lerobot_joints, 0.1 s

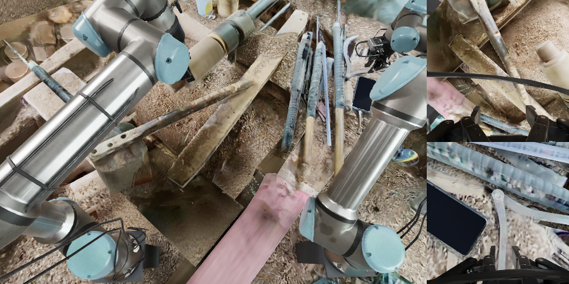R joints 61 -44 66 -111 -90 53, 736 -642 65, 0 0 -100, 99 14 0, 29. L joints 52 -89 87 -99 -101 42, 483 118 386, 4 -27 -96, 99 16 0, 75. Camera -17 48 968, 42 1 -91, -2 -100 -2
{"right_j1.pos": 60.8, "right_j2.pos": -43.7, "right_j3.pos": 65.6, "right_j4.pos": -111.4, "right_j5.pos": -90.0, "right_j6.pos": 52.8, "right_grip.pos": 34, "left_j1.pos": 52.0, "left_j2.pos": -89.4, "left_j3.pos": 86.9, "left_j4.pos": -99.0, "left_j5.pos": -100.8, "left_j6.pos": 42.1, "left_grip.pos": 85}

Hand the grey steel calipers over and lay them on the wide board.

{"right_j1.pos": 60.7, "right_j2.pos": -43.6, "right_j3.pos": 66.0, "right_j4.pos": -111.9, "right_j5.pos": -90.0, "right_j6.pos": 52.7, "right_grip.pos": 34, "left_j1.pos": 52.0, "left_j2.pos": -89.4, "left_j3.pos": 86.9, "left_j4.pos": -99.0, "left_j5.pos": -100.8, "left_j6.pos": 42.1, "left_grip.pos": 85}
